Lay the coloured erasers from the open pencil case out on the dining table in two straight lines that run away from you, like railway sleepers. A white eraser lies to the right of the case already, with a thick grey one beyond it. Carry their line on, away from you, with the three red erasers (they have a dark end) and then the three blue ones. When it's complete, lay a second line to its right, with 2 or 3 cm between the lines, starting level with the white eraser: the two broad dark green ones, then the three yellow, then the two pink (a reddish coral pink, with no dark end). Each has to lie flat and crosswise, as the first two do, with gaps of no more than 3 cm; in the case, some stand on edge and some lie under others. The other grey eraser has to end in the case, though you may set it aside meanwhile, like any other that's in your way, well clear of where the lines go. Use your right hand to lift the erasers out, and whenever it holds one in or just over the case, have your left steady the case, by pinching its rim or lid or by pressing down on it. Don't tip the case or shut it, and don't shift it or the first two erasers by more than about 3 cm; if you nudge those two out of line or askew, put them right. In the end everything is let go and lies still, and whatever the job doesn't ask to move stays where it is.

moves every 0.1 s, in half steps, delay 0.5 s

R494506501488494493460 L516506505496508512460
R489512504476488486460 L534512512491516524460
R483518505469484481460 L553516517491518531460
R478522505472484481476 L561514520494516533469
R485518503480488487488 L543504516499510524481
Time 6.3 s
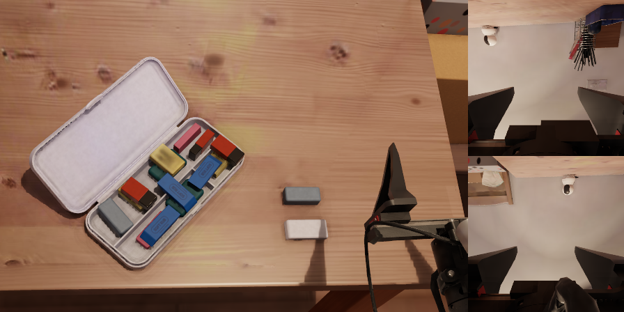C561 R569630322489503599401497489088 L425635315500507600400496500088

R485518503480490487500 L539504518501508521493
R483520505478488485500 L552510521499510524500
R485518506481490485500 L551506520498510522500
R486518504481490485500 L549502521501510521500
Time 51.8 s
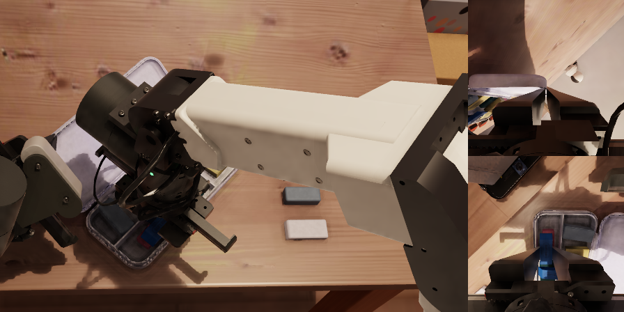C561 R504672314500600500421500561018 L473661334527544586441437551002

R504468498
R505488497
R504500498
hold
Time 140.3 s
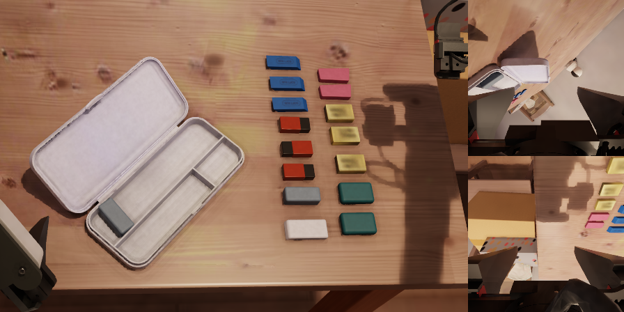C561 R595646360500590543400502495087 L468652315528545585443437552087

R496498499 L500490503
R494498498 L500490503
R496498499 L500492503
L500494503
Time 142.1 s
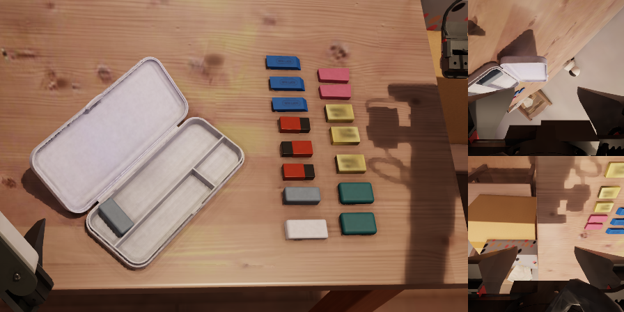C561 R595645360498591541400501494087 L467650314528544585441437551087

done
